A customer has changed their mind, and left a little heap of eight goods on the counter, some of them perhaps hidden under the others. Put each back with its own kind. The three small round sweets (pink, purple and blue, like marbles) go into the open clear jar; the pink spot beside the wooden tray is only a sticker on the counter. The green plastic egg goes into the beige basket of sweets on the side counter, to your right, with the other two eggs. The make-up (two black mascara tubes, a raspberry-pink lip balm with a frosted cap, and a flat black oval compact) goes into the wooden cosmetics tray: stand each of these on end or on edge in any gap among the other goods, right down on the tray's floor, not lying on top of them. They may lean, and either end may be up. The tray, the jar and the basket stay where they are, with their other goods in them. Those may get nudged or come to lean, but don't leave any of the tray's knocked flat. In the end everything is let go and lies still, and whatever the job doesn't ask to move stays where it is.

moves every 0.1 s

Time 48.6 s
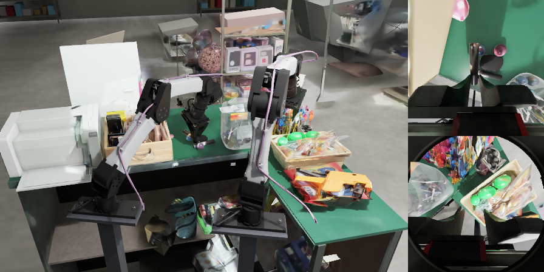C530 R575646544522588543589500454051 L487681565469592526577507564022

L492481477510513507490
L488476478514515503490
L485476480511513504490
L487489485506512502490
L489503492502511499490
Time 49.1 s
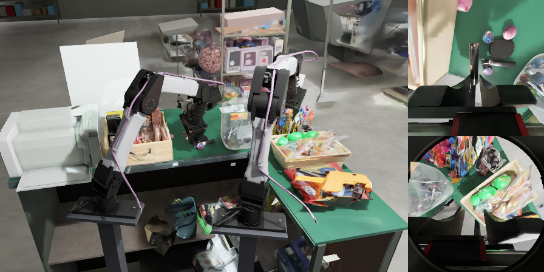C530 R575646544522588543589500454051 L485680555474589538586503551022

L487510491499511498490
L492505493498509497490
L495500498500506497490
L498498502502504497490
L499498502502502498490
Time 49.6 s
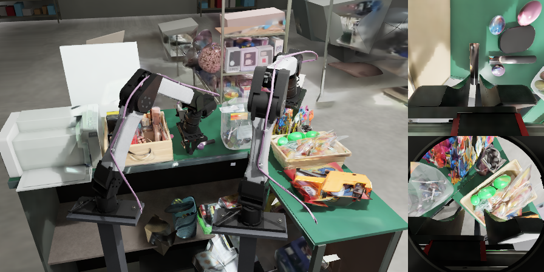C530 R575646544522588543589500454051 L482688551479591535591504542022

L499497503503501498490
L500496505503500498490
L499497505503500498490
L499499504503500498490
L498500503
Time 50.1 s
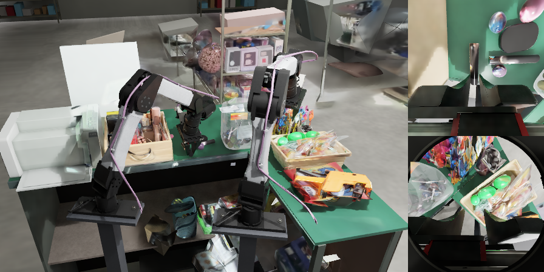C530 R575646544522588543589500454051 L482689551481591537591503540022

L498499502
L498498502
L498498502
L498498502
L498498502
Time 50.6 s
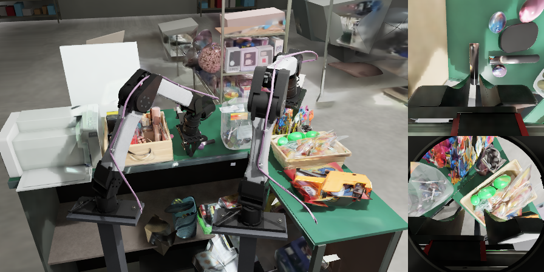C530 R575646544522588543589500454051 L482689551482591537592502540022

L498498502
L498498502
L498498502
L498498502
L499498502
